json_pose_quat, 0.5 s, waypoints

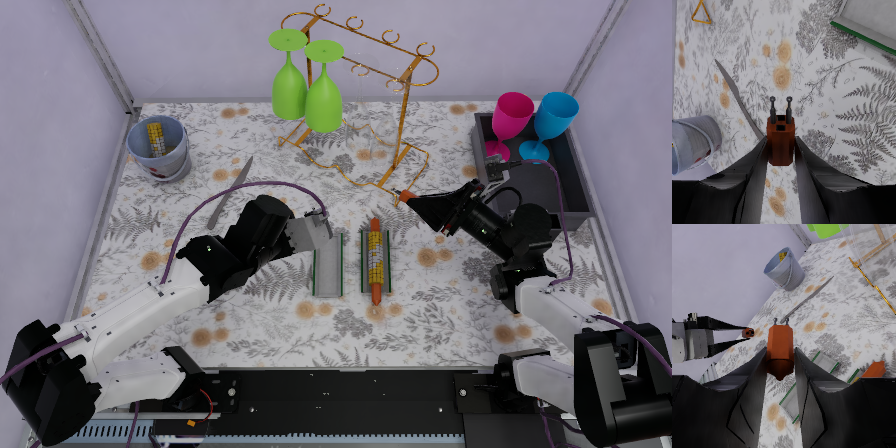R 294 -128 228, 65 75 9, 61 -45 -65, 20. L 272 147 150, 70 -25 -67, -71 -34 -62, 20. Camera -173 11 945, 50 1 -86, 1 -100 -1
{"right": {"position": [0.294, -0.128, 0.228], "rotation": [0.524, -0.671, -0.047, -0.522], "gripper": 0.020}, "left": {"position": [0.272, 0.147, 0.150], "rotation": [0.127, -0.720, 0.562, -0.386], "gripper": 0.020}}

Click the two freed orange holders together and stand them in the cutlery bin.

{"right": {"position": [0.286, -0.067, 0.220], "rotation": [0.524, -0.672, -0.048, -0.521], "gripper": 0.000}, "left": {"position": [0.298, 0.137, 0.189], "rotation": [0.115, -0.527, 0.725, -0.429], "gripper": 0.000}}
